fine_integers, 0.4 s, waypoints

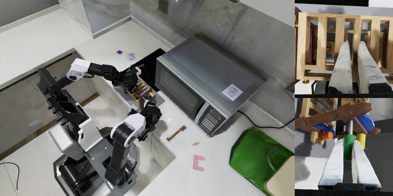R 367 -142 137, 57 76 -32, 50 0 87, 16. L 399 -14 142, 64 -2 -77, -2 -100 1, 13. Camera 37 -514 989, 35 39 -85, 74 -67 0
36690,-14197,13678,12300,21166,17464,1577,39880,-1362,14155,29435,-209,10556,1251

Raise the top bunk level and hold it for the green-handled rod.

36759,-14253,13582,12155,21148,17459,0,36968,1090,19710,28156,-140,8975,0
